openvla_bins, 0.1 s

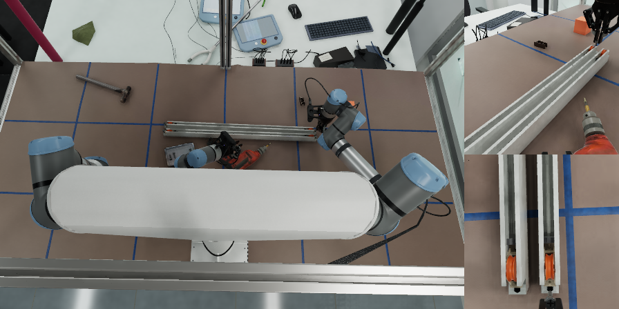R 457 -141 1708, -2 37 93, 4 -93 37, 11. L 32 -51 1608, 61 -23 76, 62 73 -28, 21. Camera 1598, 2 -36 -93

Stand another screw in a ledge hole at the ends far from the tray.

128 129 129 128 128 128 0 128 128 128 128 128 128 60
